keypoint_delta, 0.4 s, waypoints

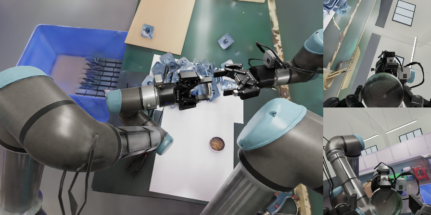R 179 602 387, -98 0 -17, -17 31 94, 87. L 151 625 382, 99 0 17, -5 -95 30, 68. Camera 902, 0 89 45, 100 0 0

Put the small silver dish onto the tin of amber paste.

R506428455532591465506548477 L500501500502538488498461512
